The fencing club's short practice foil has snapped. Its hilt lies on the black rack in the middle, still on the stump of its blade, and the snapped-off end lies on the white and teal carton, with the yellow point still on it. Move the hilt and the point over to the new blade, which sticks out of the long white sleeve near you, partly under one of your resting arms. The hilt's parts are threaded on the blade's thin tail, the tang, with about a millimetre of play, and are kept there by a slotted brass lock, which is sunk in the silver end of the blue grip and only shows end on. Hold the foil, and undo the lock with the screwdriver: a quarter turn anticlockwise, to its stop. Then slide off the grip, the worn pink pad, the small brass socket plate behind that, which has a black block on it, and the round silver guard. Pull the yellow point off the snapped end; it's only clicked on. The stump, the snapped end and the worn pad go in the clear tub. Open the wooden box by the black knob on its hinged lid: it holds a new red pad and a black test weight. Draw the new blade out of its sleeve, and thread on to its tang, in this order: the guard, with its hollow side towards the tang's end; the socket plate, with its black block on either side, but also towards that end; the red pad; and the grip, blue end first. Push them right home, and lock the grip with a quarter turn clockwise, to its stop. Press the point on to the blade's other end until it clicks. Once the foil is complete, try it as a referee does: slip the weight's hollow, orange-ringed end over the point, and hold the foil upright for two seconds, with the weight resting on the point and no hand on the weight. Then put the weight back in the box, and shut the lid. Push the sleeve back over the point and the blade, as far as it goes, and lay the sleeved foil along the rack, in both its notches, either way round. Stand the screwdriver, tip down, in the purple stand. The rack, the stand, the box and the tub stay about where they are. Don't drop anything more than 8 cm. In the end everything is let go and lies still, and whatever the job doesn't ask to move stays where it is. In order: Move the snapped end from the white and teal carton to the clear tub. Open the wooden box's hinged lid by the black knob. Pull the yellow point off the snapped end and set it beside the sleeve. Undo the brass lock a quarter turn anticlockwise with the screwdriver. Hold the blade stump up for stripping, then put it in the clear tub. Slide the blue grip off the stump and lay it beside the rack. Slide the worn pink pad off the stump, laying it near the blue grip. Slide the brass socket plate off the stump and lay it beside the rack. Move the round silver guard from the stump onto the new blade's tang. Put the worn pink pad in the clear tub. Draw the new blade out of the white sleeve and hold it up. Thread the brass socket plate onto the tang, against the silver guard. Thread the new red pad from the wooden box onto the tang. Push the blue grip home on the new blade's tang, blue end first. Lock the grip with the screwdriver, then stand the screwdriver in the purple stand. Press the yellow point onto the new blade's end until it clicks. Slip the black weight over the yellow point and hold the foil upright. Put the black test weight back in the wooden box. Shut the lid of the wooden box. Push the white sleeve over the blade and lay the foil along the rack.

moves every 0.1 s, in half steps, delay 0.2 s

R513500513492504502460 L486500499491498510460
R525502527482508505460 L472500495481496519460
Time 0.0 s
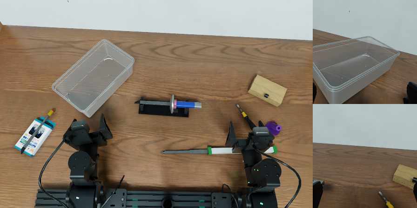C566 R579688315503509600600493498093 L450686320487508599597482514093

R538506540470512507462 L462500496471498529468
R542486548472512509481 L464482496470506536486
R545468556477512511491 L468480498468514538493
R545470560477512511500 L470484499466518538500
R543474562477512513500 L470486499466522538500
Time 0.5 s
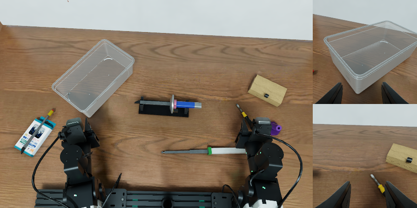C566 R586696320511533594599495491035 L440691318478526594597496524040

R545476564477514513500 L468486502464526536500
R547478564475514513500 L462486502464528534500
R549478564475516511500 L458486504464530532500
R553474565479518511500 L454488502463534528500
R555476567479520511500 L448488503463536526500
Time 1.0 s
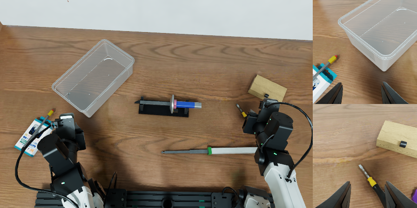C566 R595701329515560579598499482035 L430695315476551583597518517040

R559480567477522511500 L440488503465538522500
R561482567476524509500 L434490503467542518500
R561482567478524507500 L426492504471544511500
R561482565478524507500 L422494504474546507500
R549480552488520503500 L442488509488540507500
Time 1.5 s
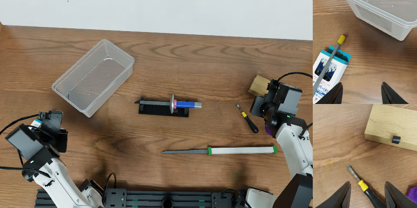C566 R603703339515580558596503472035 L417700312485575565597523496040

R549480550490520500500 L440488509496540502500
R548484546484520503500 L434488505498538496500
R549484550486518503500 L430494505500536494500
R551488550488518503500 L426496506508536492500
R548488548486518503500 L422496506515534487500
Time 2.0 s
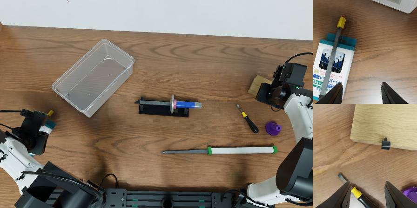C566 R610705347515591540592502462035 L404703309503585552596512475040

R549490550486518503500 L416498508521532487500
R544502548488518501500 L426506510528528491500
R538508542492516500500 L438506511530522495500
R532510534494512500500 L449506513530516497500
R529508529496510498500 L457502514528514497500
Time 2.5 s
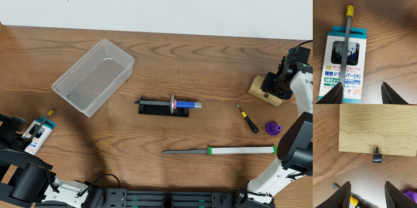C566 R616707353512596524589500454035 L390708306523582552592499461040

R527502527498510498500 L465498514524510499500
R523500521500508496500 L475502513520508501500
R519502515502506496500 L485502513516506501500
R519502511504506496500 L489504513514504501500
R517506511504506496500 L489508513512504501500
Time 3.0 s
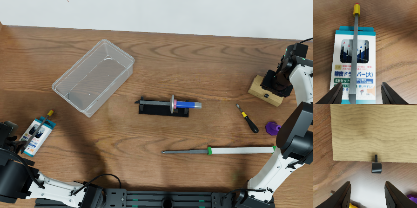C566 R617712356511598518587499451035 L384711306529577557590499456040

R516510509504504496500 L491510512512502499500
R514518503 L493514510510502500500
R512518499 L495510510510502500500
R510514498 L498506508510500498500
R510510500 L500506506510500498500
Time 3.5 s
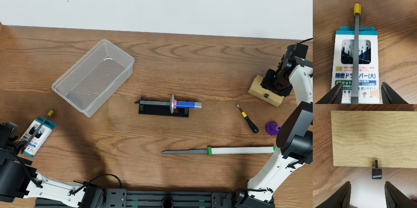C566 R618712357512597520587500450035 L384713307530576558589500455040

R510510500 L500506506508500496500
R512510501 L502504506508500496500
R512508501 L502504506508500496500
R510508500 L502504506508500496500
R506506500 L502502504
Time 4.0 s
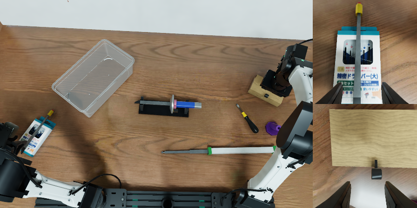C566 R618713357512597520587500450035 L383713307529575559589501455040

R504502500
hold
hold
hold
hold
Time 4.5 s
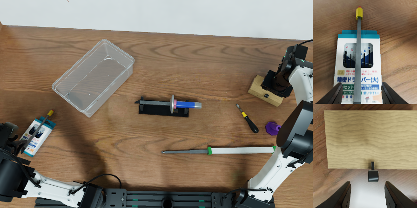C566 R620714357513597520586499449035 L383714308531572562589501455040

R502516498 L500506506486502509500
R506534494 L499510512475504517500
R505550488496502500500 L498520510461500522500
R505556486 L500524508453498524500
R502548490 L496522500449496529500
R500538492 L490522497445492529500
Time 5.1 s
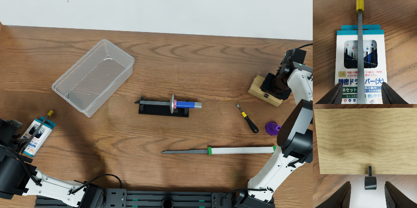C566 R621719357514597520586499448035 L383718310527580554588503452040

R500520494 L485530489445490527500
R500508496 L483538483447488527500
L483538479461488520500
L487538479473490513500
L491528482480492507500
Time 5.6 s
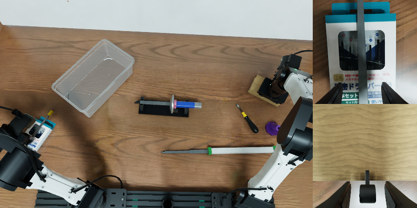C566 R621725356514597519585498448035 L383725312514594530587502451040

L497516486486496505500
L498508490488496505500
L498508490488498503500
L498508490488498503500
L498508490488498505500
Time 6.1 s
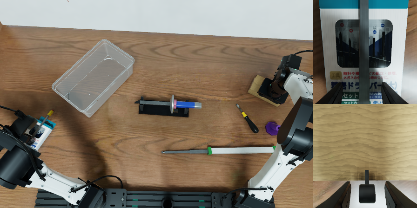C566 R621725355514597519585498448035 L382728311511596525588502453040

R500498500500498500474 L498508492490498502460
R500498502500498500474 L498506492492498502460
R498498502500498500488 L496506494494500502485
R500498502500500500495 L496506494496500502490
R500498502500500500495 L496506494496500502490
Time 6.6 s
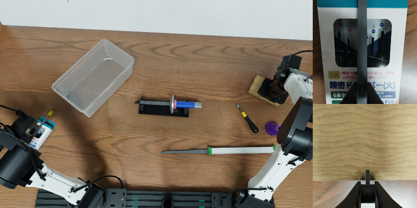C566 R621725355513597519585498448014 L382728310511597523589501454010

R500498502502500500495 L496506494496500502490
R500498502502500500504 L498506494
L498506494
R502486510 L488476499498500504490
R507474518506500498500 L480448503500500508490
R509470522508500498500 L476440507503498512490
R507474518504500498500 L483416513507500512490
R505476514502500500500 L493390518510502509491
R504482508 L495370524515506511491
R502486508 L504360540523510517491
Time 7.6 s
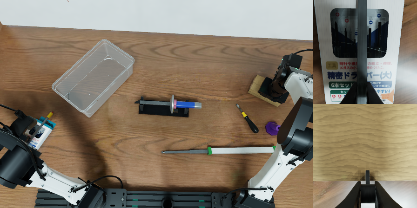C566 R621724356514597519585498448014 L382726307511598516589497454010

R502488506 L518360549527516517491
R502488506 L536364548525520513491
R502488506 L524390543525516511491
R502488506 L528394543527518511491
R502488506 L538390540524520509491
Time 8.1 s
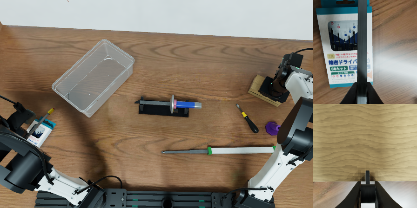C566 R621724356514597519585498448014 L387711308510599513586498449010

R502488506 L552378543526524509491
R502490508 L534392544529520513491
R502492506 L540396542529520511491
R502494506 L554398541526524507491
R502496504 L568392545526528507491
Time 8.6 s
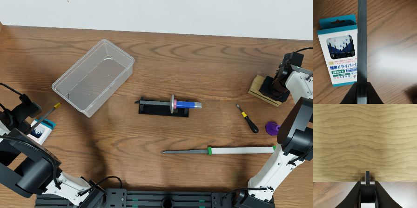C566 R621723356514597519586498448014 L395701311510599513580500440010

R500496504 L548402542528522509491
R502492508 L552406539528522507491
R505484512 L566410537528524505491
R507482514 L584406540528530503491
R504492508 L564414535528524505491
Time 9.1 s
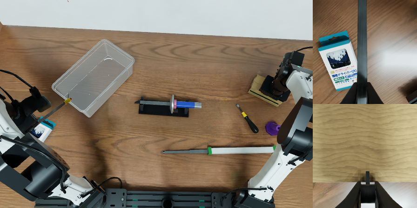C566 R622721357514597519586498448014 L404692315511599512572501430010

R502498506 L566418535528524503491
R502498508 L576422536528528501491
R505492512 L592420537528532499491
R504494510 L570424533530524499491
R504494510 L574428530530524499491
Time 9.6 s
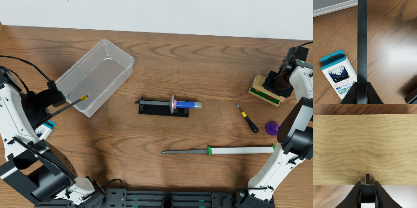C566 R623717359514597520586498448014 L417686319511599511559503419010

R504494510 L586430532528526497491
R507490514 L602428535528532495491
R504494510 L577434524528522493491
R504496510 L577436524528520491491
R505496512 L589438526526524491491
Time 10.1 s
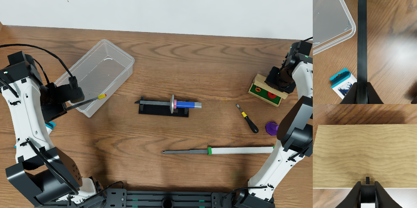C566 R625714362514597520586498448014 L430683324511599512543506410010

R507492514 L608438531525530489491
R504496510 L581440522525520489491
R500500506 L579448522521520487491
L587456524519522485491
L604462531517530483491
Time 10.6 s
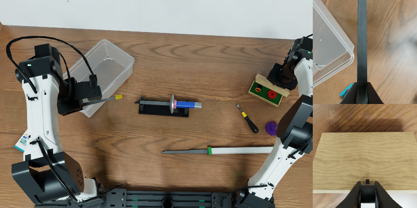C566 R626713364514597520585498448014 L442681327513598512528508404010

L579464526515520483491
L581472526513520483491
L589476528513524483491
L606480531513528483491
L579474522511520481491
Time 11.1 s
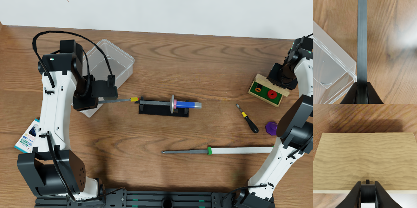C566 R626713364514597520585498448014 L455683331514599509512507401010

L575478520509518482491
L581484524509520482491
L599494527507526482491
L579486520507520482491
L571486516505516482491
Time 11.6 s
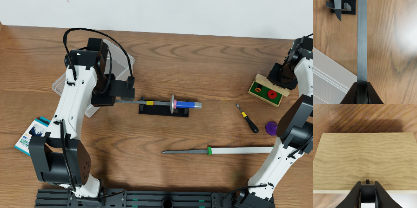C566 R626713364514597520585498448014 L468688335515599504496505400010

L567486519505516482491
L573490518505518482491
L567490517505516482491
L559480515505512482491
L553476511505510482491
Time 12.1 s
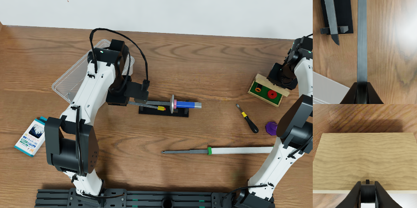C566 R626713364514597520585498448014 L478696337514599497485500401010

L549474510507510482491
L544474508507508480491
L540474508505508480491
L540476504503508482491
L542476504503508482491
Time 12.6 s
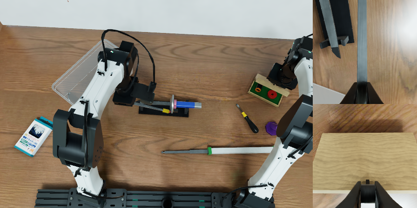C566 R626713364514597520585498448014 L482699338514599495480498402010

L542472504505508480491
L538466506507506480491
L534464506507506480491
L532462506507506480491
L532462506507506480491
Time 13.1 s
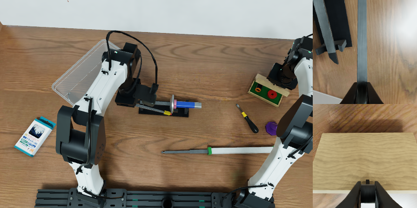C566 R626713364514597520585498448014 L484702337513599492479495402010

L532462506507506480491
L532460506507506480491
L532464502505504480491
L526472501505502484491
L520478497503502488491
L512482497504500492491
L506484498504500494491
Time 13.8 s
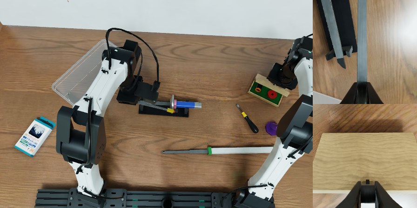C566 R626713364514597520585498448014 L487700339518598494476498403010

L502488500
L500494500
hold
hold
hold
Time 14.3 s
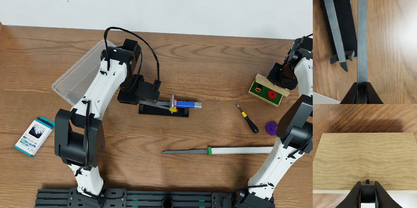C566 R626713364514597520585498448014 L488697339522597495476501403010

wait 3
R500500500498500500517
R500500500498500500517
R500496500500500500510
R502480504
R502476504506500498500
R502476504506500498500
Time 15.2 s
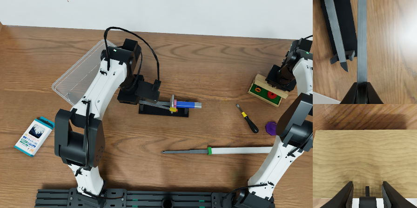C566 R626716364513598516586498448030 L488697339522597495476501403010

R494462494508498498500
R483450487508498496500
R470456465516498491500
R461476446523498487500
R450500428521498485500
R450516420519500485500
R469540437513502487500
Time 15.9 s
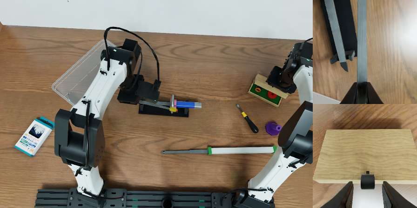C566 R624710360518594529586500449030 L488697339522597495476501403010

R486560453511504487500
R495582470503504490500
R497596472496502494500
R497576480494502496500
R499570488494502496500
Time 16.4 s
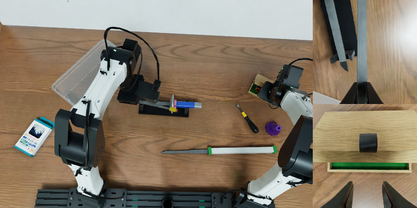C566 R620718354526586544586501448030 L488697339522597495476501403010

R502562494496502496500
R502550492496502496500
R495546480490502498500
R493542474488502499500
R493538476490500498500
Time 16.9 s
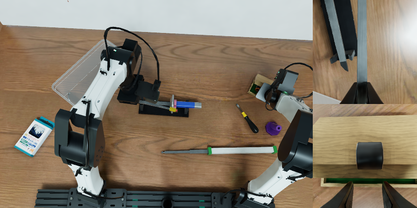C566 R622723357528583548585501448030 L488697339522598495476501403010

R508522494492502498500
R523504511494504498500
R531488528
R538466548
R543462552504502496500
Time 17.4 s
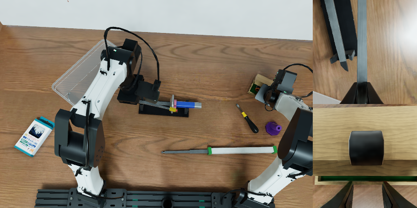C566 R622725357528585545585500448030 L488697339522598495476501403010

R545470550
R542480548
R538486546
R530492533
R523496529
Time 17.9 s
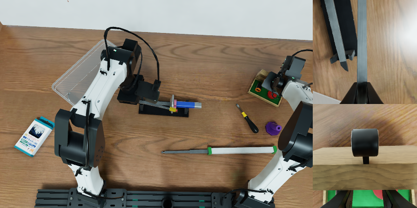C566 R628719368529584546584500446030 L488697339522598495476501403010

R521498527
R519498529
R517500525
R515500519
R513506515498496498500
